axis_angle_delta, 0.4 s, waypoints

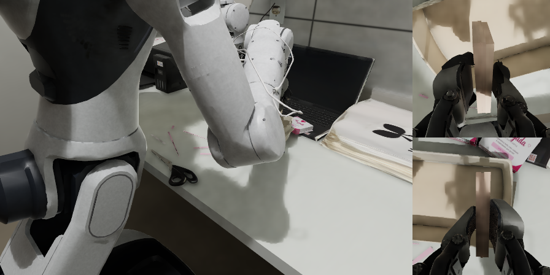R 455 -148 123, 51 16 -85, 30 -95 0, 14. L 426 -9 116, 8 -12 -99, -6 -99 11, 16. Camera -298 -645 492, 60 64 -48, 73 -68 0

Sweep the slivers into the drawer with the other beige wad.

right position: -0.1 -1.1 -0.1; rotation: 0.03 0.04 1.00 2.6; gripper: 0.8
left position: -1.1 1.0 -0.1; rotation: 0.58 -0.02 -0.81 1.5; gripper: 0.9
